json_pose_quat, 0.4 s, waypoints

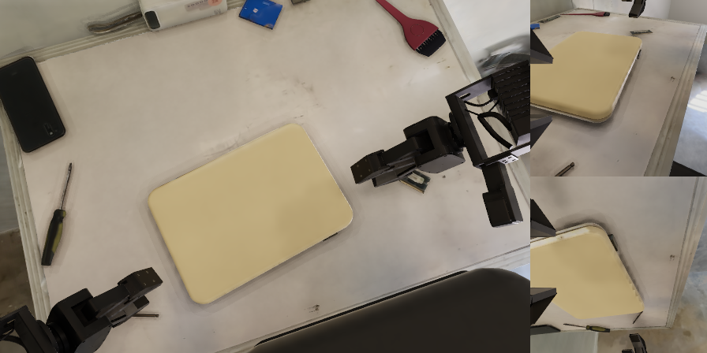R 298 -156 97, 1 78 -63, 8 62 78, 50. L 239 191 96, 27 -73 -63, -29 56 -78, 49. Camera 166 43 756, 25 -8 -96, -30 -95 0
{"right": {"position": [0.298, -0.156, 0.097], "rotation": [0.011, -0.039, -0.901, -0.432], "gripper": 0.050}, "left": {"position": [0.239, 0.191, 0.096], "rotation": [0.060, -0.191, 0.882, -0.426], "gripper": 0.049}}

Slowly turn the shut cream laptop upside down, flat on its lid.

{"done": true}
